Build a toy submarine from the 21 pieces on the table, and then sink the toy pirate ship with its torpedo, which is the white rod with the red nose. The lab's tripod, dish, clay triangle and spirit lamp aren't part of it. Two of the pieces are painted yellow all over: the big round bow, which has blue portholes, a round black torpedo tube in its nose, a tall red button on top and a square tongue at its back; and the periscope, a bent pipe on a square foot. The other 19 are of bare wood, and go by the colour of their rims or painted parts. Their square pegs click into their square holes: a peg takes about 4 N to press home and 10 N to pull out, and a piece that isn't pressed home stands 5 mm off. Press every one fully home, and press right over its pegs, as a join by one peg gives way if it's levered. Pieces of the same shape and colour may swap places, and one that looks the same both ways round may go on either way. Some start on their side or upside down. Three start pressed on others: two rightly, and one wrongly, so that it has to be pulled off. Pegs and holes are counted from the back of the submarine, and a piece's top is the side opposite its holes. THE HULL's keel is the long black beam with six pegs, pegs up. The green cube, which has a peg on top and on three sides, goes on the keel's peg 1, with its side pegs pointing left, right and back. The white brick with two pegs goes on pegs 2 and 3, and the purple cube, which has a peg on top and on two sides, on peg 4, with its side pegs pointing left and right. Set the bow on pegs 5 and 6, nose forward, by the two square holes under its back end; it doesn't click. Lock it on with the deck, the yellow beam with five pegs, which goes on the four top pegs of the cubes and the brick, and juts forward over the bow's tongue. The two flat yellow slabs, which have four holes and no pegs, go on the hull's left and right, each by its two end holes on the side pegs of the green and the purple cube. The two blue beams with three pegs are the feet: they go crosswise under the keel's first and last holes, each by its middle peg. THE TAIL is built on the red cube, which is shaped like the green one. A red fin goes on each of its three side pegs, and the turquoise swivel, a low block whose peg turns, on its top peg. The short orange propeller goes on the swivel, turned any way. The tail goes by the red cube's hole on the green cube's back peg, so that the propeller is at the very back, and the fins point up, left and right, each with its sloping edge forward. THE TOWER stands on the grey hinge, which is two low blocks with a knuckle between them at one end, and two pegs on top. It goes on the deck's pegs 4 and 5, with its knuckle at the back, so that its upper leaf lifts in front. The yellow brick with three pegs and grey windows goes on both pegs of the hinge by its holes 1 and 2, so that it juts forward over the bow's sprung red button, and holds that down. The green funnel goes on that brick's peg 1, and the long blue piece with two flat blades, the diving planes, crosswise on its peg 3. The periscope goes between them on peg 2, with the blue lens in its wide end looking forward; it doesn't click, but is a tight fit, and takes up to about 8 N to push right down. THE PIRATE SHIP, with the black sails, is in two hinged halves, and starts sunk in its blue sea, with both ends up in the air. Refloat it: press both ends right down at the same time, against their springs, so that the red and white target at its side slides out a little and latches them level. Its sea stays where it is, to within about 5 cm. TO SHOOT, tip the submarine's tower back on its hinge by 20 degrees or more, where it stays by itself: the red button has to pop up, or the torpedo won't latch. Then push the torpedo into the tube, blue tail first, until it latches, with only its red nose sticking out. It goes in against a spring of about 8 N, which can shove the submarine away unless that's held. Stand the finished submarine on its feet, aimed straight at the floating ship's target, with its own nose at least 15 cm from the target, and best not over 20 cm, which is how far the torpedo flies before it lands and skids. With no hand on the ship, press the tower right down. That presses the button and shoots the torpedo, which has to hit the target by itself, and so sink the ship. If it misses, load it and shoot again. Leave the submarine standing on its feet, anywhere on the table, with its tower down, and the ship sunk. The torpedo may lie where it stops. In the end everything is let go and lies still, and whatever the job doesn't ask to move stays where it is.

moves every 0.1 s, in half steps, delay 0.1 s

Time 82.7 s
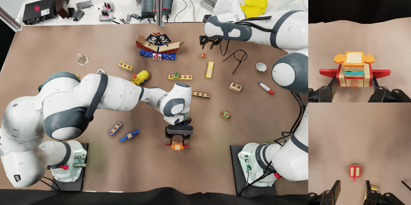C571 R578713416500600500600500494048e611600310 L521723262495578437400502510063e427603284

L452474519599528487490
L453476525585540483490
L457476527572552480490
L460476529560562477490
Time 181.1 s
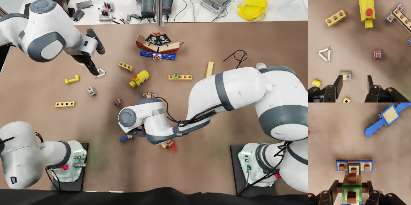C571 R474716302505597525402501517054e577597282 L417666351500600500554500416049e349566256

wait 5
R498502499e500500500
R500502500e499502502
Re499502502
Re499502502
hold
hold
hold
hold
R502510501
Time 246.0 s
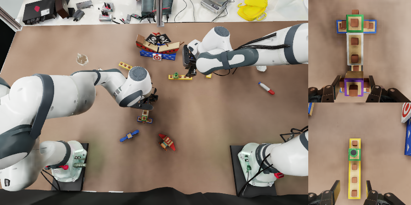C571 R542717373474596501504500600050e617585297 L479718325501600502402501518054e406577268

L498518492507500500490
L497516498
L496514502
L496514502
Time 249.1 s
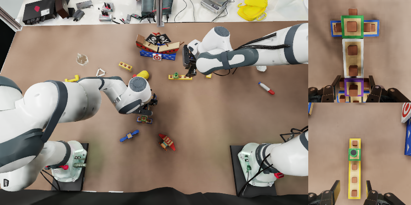C571 R542717373474596501504500600050e617585297 L478726323501600507402500518054e410579268

L498522496
L498526496497500501490
L498524496
L498524496
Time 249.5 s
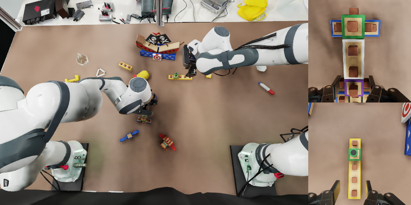C571 R542717373474596501504500600050e617585297 L478727323501600507402500518054e411580268

L498524496
L498524496
L498524496
L498524496
L498524496
L498524496
L498524496
L498524496
L496526495498500503490
L492530495
L490532494
L488536492500500504490
L488536492
L488536492502500501490
L488536492500500500490
L488536492497500501490
L490536494496500502490
L490536494494500506490
L490536494496500507490
L490536494498500511490
L490536494499500509490
L490536494502500508490
L490536494501500506490
L490536494
L490536494
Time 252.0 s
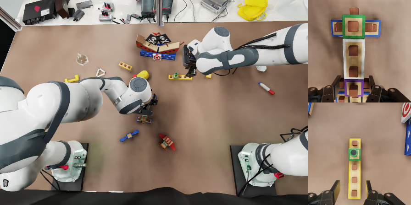C571 R542717373474596501504500600050e617585297 L478727323501600507402499517054e411580267

L490536494
L490536494
L490536494
L490536494
L490536494
L490536494
L490536494
L492526495501502503490
L495516497
L497508498500500500490
L501498498
L501498498500500500518
L501498498500500500519
L501498498500500500518
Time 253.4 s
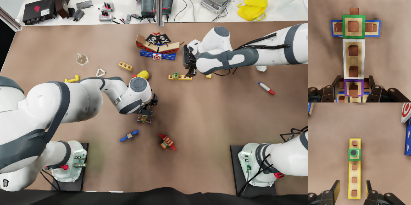C571 R542717373474596501504500600050e617585297 L478727323501600507402499517057e411580267

L501498498500500500512
hold
hold
hold
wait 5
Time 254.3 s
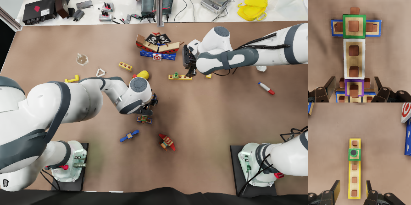C571 R542717373474596501504500600050e617585297 L478727323501600507402499517072e411580267

hold
L499478497
L498460496
L494420501498498499500
L487388506497496501500
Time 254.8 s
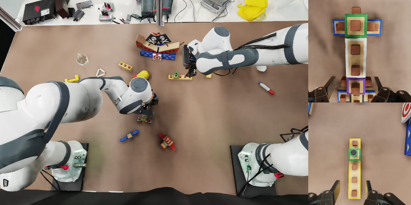C571 R542717373474596501504500600050e617585297 L479726323501600508402500518072e409579267

L466374542496472500483
L448374578492448497483
L433398604490428496484
L429424618489418498500
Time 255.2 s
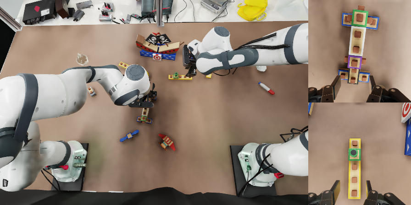C571 R542717373474596501504500600050e617585297 L476709330501600507400501502055e401574267

L435448617489416498500
L445462612487416499500
L455470604488424497500
L461478601489432498500
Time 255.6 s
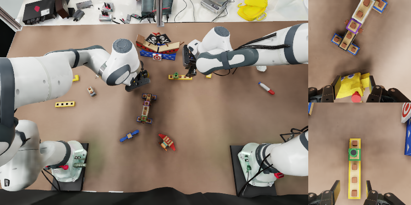C571 R542717373474596501504500600050e617585297 L465699349500600505408502460055e396572270

L471496590491450499500
L477510578493464500500
L489528550493478500500
L500540526493488500500
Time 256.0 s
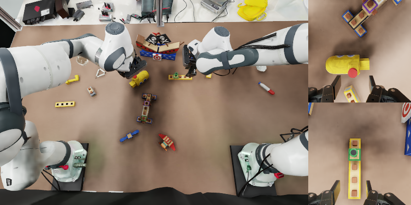C571 R542717373474596501504500600050e617585297 L459697361500600503421502439055e397574273

L506534509493494500500
L510522504
L511510502
L511502502
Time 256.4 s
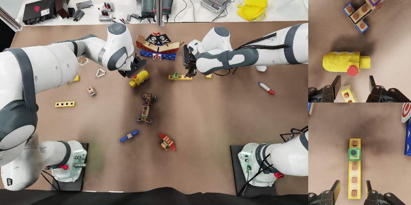C571 R542717373474596501504500600050e617585297 L458701364498600501424500435055e401577276

L510500499
L510502499
L506502499
L502504501
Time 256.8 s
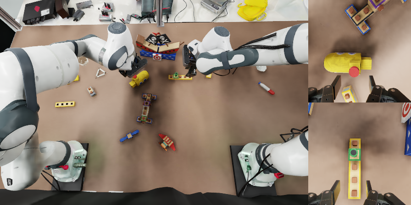C571 R542717373474596501504500600050e617585297 L459701364500600501425500434055e402577276

L501504503
hold
hold
hold
